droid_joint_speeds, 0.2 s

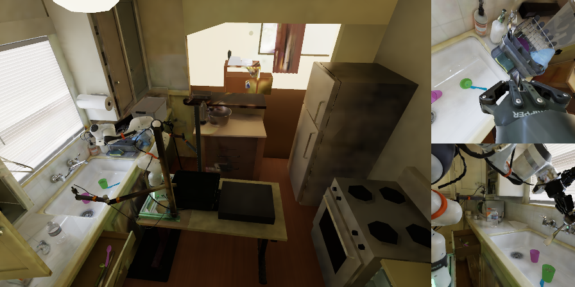R joints -103 59 113 -125 -87 86 -119, 519 -253 266, 18 -54 -82, -59 -73 35, 9. Camera -690 1269 1427, 10 -81 -57, -99 -13 0

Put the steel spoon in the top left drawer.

[0.15, -0.01, 0.16, -0.17, 0.61, -0.20, 0.65, 0.99]
